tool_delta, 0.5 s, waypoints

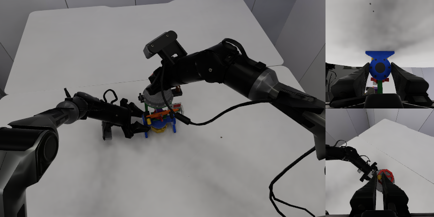R -19 425 422, -55 68 49, 67 1 74, 9. L -64 644 429, 75 63 17, -22 0 98, 52. Camera 688, 0 80 60, 100 0 0

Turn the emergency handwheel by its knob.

R497501496500500499491 L500500500500500500459
